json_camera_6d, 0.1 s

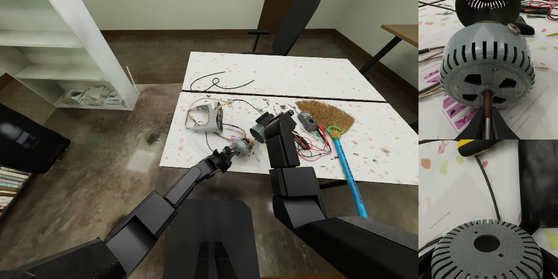R 285 -52 635, 3 7 100, 62 78 -7, 90. L 114 75 620, 76 -30 58, 58 71 -40, 8. Base. Camera 620, 1 -51 -86
{"right": {"position": [0.285, -0.052, 0.635], "rotation": [0.785, -0.620, 0.021, 0.620, 0.782, -0.067], "gripper": 0.090}, "left": {"position": [0.114, 0.075, 0.620], "rotation": [0.288, -0.641, -0.711, 0.579, 0.708, -0.404], "gripper": 0.008}, "base": [0.000, 0.000, 0.000]}

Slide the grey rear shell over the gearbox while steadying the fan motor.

{"right": {"position": [0.285, -0.052, 0.635], "rotation": [0.785, -0.620, 0.021, 0.619, 0.782, -0.067], "gripper": 0.079}, "left": {"position": [0.109, 0.080, 0.626], "rotation": [0.245, -0.624, -0.742, 0.579, 0.708, -0.404], "gripper": 0.000}, "base": [0.000, 0.000, -0.001]}
